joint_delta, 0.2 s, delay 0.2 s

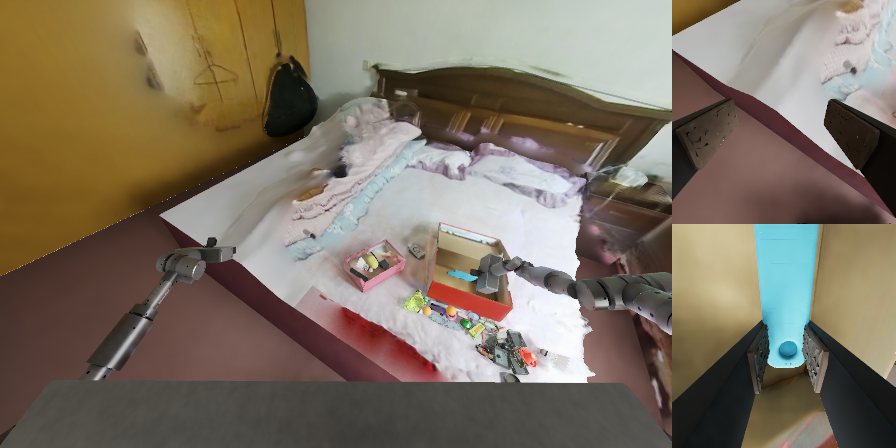R joints 138 -75 -77 9 49 27 -112, 686 -650 83, 39 -9 -92, 85 -36 39, 25. L joints 76 111 -97 -86 8 48 -15, 663 443 305, 72 0 -69, 1 -100 2, 78. Torso joints 269. Base. Camera 81 2 993, 73 0 -68, 0 -100 1

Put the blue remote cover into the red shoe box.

R533513459538546502487494 L497494503467493538501500 T470 B500500500
